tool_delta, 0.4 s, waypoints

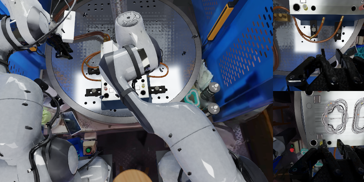R -20 710 347, 0 100 0, -6 0 100, 32. L -314 692 442, 14 99 1, 10 -1 -100, 33. Camera 1115, 0 94 35, 100 0 0

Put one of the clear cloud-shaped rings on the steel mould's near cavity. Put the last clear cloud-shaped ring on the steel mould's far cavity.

done
